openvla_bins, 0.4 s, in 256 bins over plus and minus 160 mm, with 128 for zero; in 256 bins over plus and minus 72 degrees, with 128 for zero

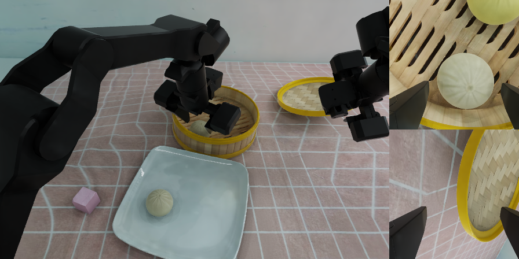R 346 -55 586, 14 22 97, -15 -96 24, 62. L 10 -12 596, 12 54 83, 84 40 -37, 61. Camera 475, 3 -72 -70

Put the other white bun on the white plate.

128 128 128 128 128 128 184 129 134 138 128 128 128 182
